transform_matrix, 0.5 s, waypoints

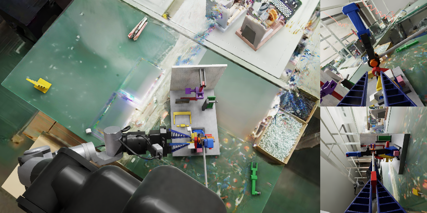R 143 -171 152, 83 56 2, 2 0 -100, 10. L 299 16 156, 55 -83 1, -69 -47 -55, 28. Camera 118 25 1130, 24 15 -96, 53 -85 0
right matrix: 0.558 0.019 0.829 0.143 -0.830 0.001 0.558 -0.171 0.010 -1.000 0.017 0.152; gripper: 0.010
left matrix: -0.461 -0.693 0.554 0.299 -0.293 -0.470 -0.832 0.016 0.838 -0.546 0.013 0.156; gripper: 0.028

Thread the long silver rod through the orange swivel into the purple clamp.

right matrix: 0.559 0.019 0.829 0.143 -0.829 0.000 0.559 -0.171 0.011 -1.000 0.016 0.152; gripper: 0.000
left matrix: -0.456 -0.694 0.558 0.309 -0.299 -0.471 -0.830 0.002 0.838 -0.545 0.007 0.154; gripper: 0.029
